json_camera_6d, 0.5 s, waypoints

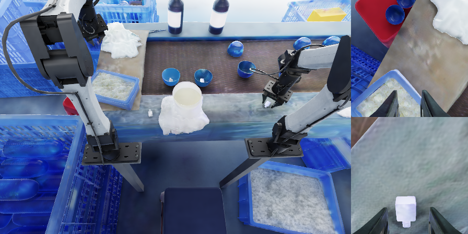R 417 -63 826, -4 52 85, 78 54 -30, 40. L -314 -297 721, -21 23 95, 83 -48 30, 23. Camera 688, 3 -50 -87
{"right": {"position": [0.417, -0.063, 0.826], "rotation": [0.621, -0.656, 0.430, 0.783, 0.543, -0.302], "gripper": 0.040}, "left": {"position": [-0.314, -0.297, 0.721], "rotation": [-0.522, -0.848, 0.090, 0.826, -0.476, 0.302], "gripper": 0.023}}

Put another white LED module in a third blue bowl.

{"right": {"position": [0.416, -0.065, 0.827], "rotation": [0.614, -0.663, 0.428, 0.788, 0.544, -0.289], "gripper": 0.040}, "left": {"position": [-0.314, -0.296, 0.722], "rotation": [-0.519, -0.849, 0.099, 0.826, -0.469, 0.312], "gripper": 0.023}}
